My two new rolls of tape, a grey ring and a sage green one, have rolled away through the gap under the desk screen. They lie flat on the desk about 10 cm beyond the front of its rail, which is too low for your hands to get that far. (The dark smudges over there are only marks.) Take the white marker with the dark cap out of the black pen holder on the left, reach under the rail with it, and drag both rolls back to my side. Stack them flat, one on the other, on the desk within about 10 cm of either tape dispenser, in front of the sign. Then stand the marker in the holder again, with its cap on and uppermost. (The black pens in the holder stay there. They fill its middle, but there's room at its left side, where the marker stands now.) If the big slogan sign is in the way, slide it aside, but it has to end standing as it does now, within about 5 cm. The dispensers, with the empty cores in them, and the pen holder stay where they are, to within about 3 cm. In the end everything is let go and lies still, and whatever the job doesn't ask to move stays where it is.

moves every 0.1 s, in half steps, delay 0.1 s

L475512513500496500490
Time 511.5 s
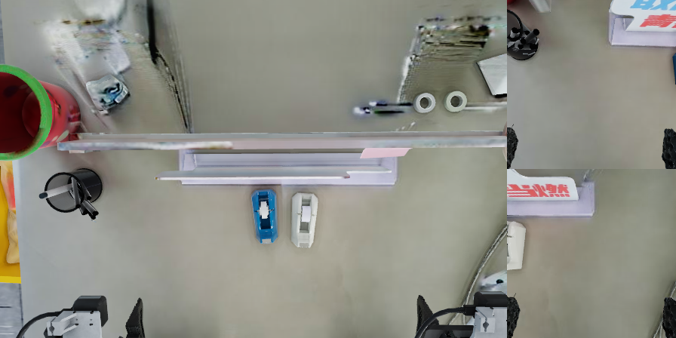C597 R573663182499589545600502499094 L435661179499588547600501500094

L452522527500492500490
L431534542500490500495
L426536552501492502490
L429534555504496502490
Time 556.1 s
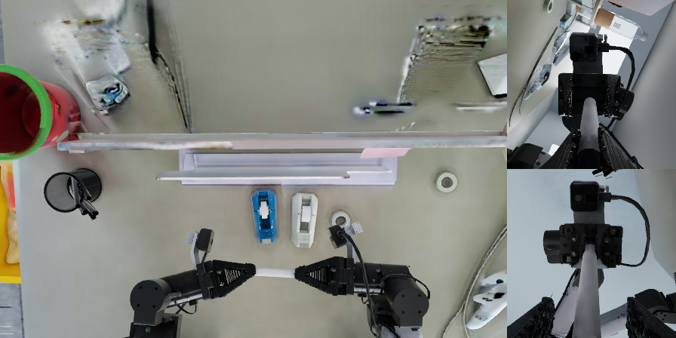C597 R512686183400501505499593464049 L494686184597510523501407536014

R500498497
R500496497
R529496497503512500500 L480496504501492502490
R556496498504524499500 L458490506505484503490
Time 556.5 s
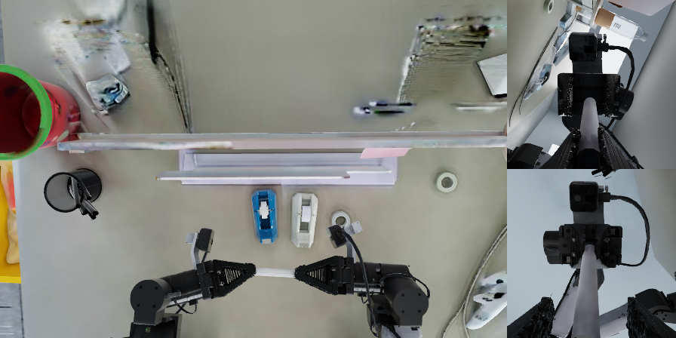C597 R512686183400501505499593463049 L494686184597510523501407536014

R562500505509530498500 L444478524511476509490
R550506513513530494500 L436464539514472514490
R531514518510524494500 L447458542514474517490
R529524528511526491500 L443454548514474520490
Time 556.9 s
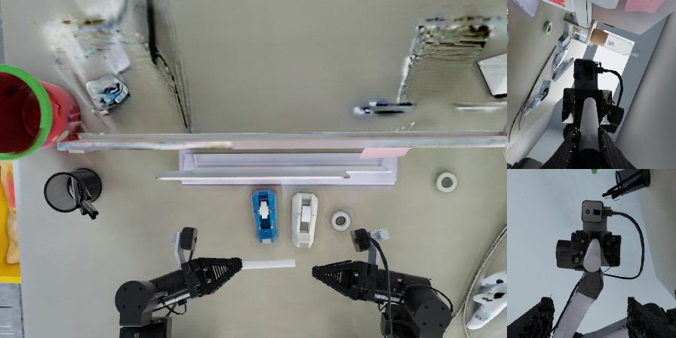C597 R521684185402501519495595470049 L487684189593513534501406533014

R530526535512528487500 L438458544512474521490
R527524535514528486500 L439464539511474522490
R528518539518530485506 L436464536511474525490
R532514544521530482506 L432464534509474526490
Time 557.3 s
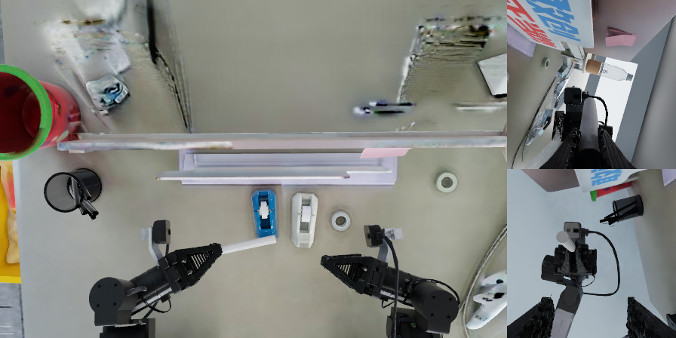C597 R526688189405505532497597475051 L478678198586519547506404527014

R530512542521528482500 L435464529509476523490
R536510543522528479500 L431466527509476526490
R537510544523528475500 L427472525506478529490
R536506540522524476500 L430474522505480527490
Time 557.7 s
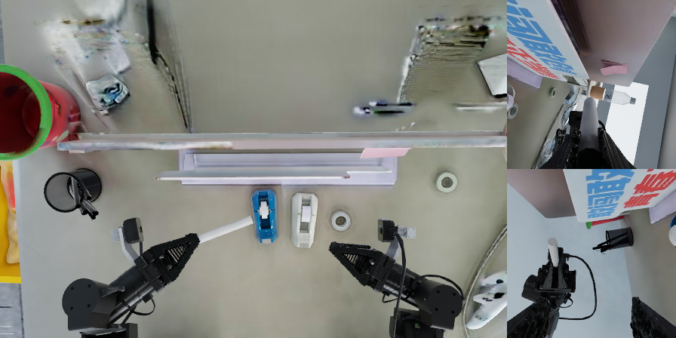C597 R531691195411509545502599483055 L468672204577526559515404522014

R538508539522524473505 L426478524502480530490
R542508538522524471505 L423488520497480531490
R540508535521522472500 L426492518496480527490
R541508533520522470500 L421492515496482529490
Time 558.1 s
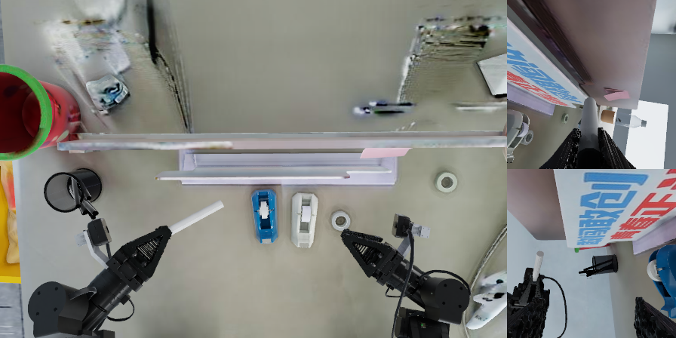C597 R537694200419515556512599490059 L457666209565534568527406520014

R543508532518522469500 L418492512495482531490
R541508530518520469500 L421490512495484531490
R546506529517520467500 L417494507495484531490
R547508528517520465500 L414496504493486532490
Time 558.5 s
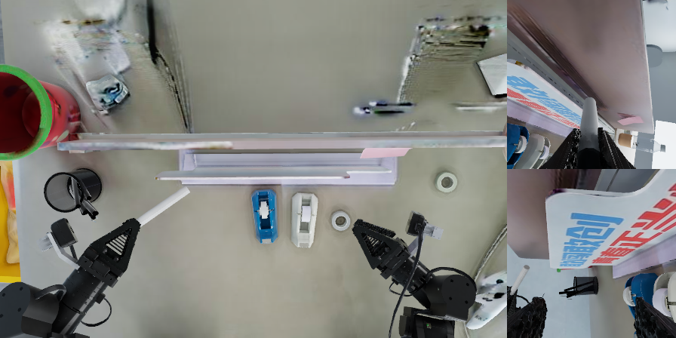C597 R543697204427522565524597494059 L445663213553542573539411523014

R545506525516518466500 L419500503492486531490
R548508522514518464506 L416500503490488532490
R551508523515518461506 L413502500487488534490
R548506520513516463500 L418504499487490532490
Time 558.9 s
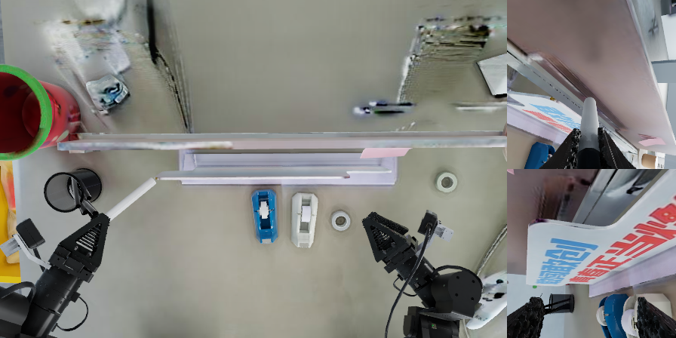C597 R549700207438529572538592495063 L432661216540551576551419528014

R551506520512514461500 L415510496486490533490
R555506519511514457500 L413514493483490535490
R548504517509512461500 L423514492485492531490
R551508514506512458500 L419518490482492534490
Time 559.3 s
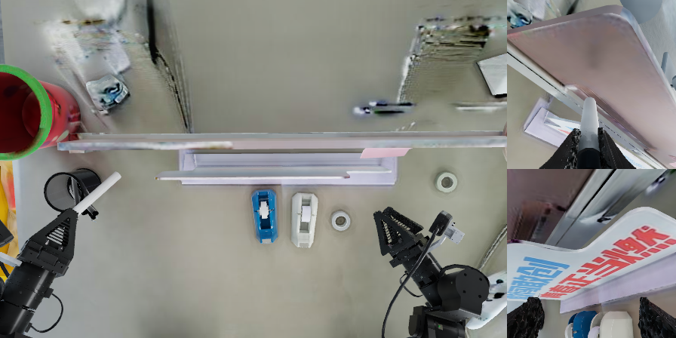C597 R557703210449537578553585495064 L419660218526560576562430534014

R557512512504512455500 L415524486478492537490
R549508511505510462500 L430520486483494530490
R556510510504510458500 L428526480479494531490
R560516509501510455500 L427532475474496535490
